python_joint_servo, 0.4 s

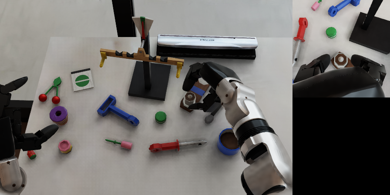R joints -48 -26 31 50 -13 4 12, 384 -109 31, -11 63 -77, 98 18 0, 40, tips -14 54 127, -15 102 124, -48 37 56. L joints 0 30 1 11 10 -29 33, 314 196 145, 58 -81 -4, 57 37 73, 96, tips 34 31 120, 33 143 126, 51 43 48. Camera -3 -26 708, 50 2 -87, -2 -100 -4
right.servo_j([-0.838, -0.454, 0.548, 0.880, -0.220, 0.074, 0.214])
right.gripper.move(0.040)
right.move_thumb(-0.014, 0.054, 0.127)
right.move_index(-0.015, 0.102, 0.124)
right.move_middle(-0.048, 0.037, 0.056)
left.servo_j([0.002, 0.516, 0.010, 0.193, 0.183, -0.512, 0.578])
left.gripper.move(0.096)
left.move_thumb(0.034, 0.031, 0.120)
left.move_index(0.033, 0.143, 0.126)
left.move_middle(0.051, 0.043, 0.048)

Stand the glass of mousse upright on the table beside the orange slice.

right.servo_j([-0.841, -0.453, 0.549, 0.885, -0.220, 0.072, 0.214])
right.gripper.move(0.006)
right.move_thumb(-0.013, 0.059, 0.126)
right.move_index(-0.014, 0.098, 0.124)
